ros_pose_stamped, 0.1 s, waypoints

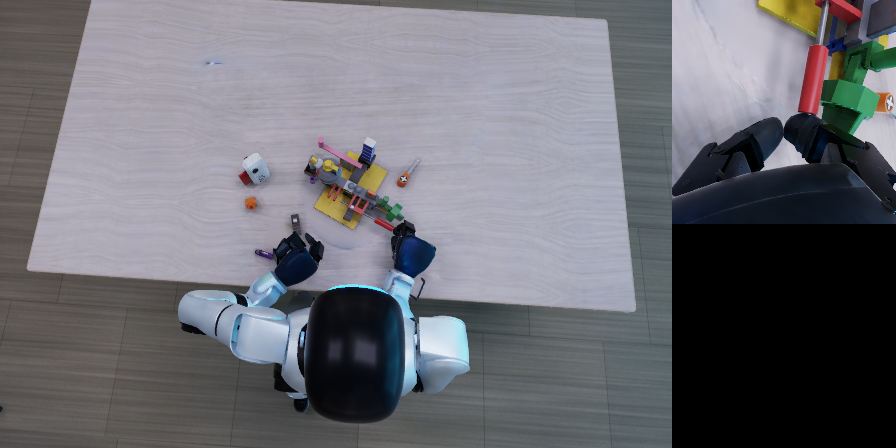R 231 -119 32, 52 21 -83, 85 -24 47, 0, tips -14 87 123, -12 93 121, -51 51 54. L 212 127 42, 83 20 -52, 26 -97 4, 42, tips 5 57 128, 6 109 134, 43 43 56. Camera 31 27 996, 23 1 -97, 3 -100 0
right_pose: {position: {x: 0.2309, y: -0.1187, z: 0.0316}, orientation: {x: 0.736, y: 0.611, z: 0.278, w: 0.090}}
right_gripper: {position: 0.0000}
right_thumb: {thumb_x: -0.0136, thumb_y: 0.0874, thumb_z: 0.1228}
right_index: {index_x: -0.0122, index_y: 0.0935, index_z: 0.1214}
right_middle: {middle_x: -0.0513, middle_y: 0.0509, middle_z: 0.0535}
left_pose: {position: {x: 0.2118, y: 0.1271, z: 0.0416}, orientation: {x: -0.863, y: -0.123, z: -0.488, w: 0.045}}
left_gripper: {position: 0.0422}
left_thumb: {thumb_x: 0.0046, thumb_y: 0.0568, thumb_z: 0.1277}
left_index: {index_x: 0.0055, index_y: 0.1086, index_z: 0.1338}
left_middle: {middle_x: 0.0427, middle_y: 0.0425, middle_z: 0.0564}

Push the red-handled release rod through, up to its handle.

right_pose: {position: {x: 0.2309, y: -0.1186, z: 0.0316}, orientation: {x: 0.735, y: 0.612, z: 0.277, w: 0.091}}
right_thumb: {thumb_x: -0.0136, thumb_y: 0.0879, thumb_z: 0.1225}
right_index: {index_x: -0.0123, index_y: 0.0938, index_z: 0.1216}
right_middle: {middle_x: -0.0513, middle_y: 0.0509, middle_z: 0.0534}
left_pose: {position: {x: 0.2135, y: 0.1259, z: 0.0282}, orientation: {x: -0.865, y: -0.122, z: -0.485, w: 0.051}}
left_gripper: {position: 0.0390}
left_thumb: {thumb_x: 0.0047, thumb_y: 0.0565, thumb_z: 0.1278}
left_index: {index_x: 0.0056, index_y: 0.1089, index_z: 0.1339}
left_middle: {middle_x: 0.0427, middle_y: 0.0425, middle_z: 0.0563}
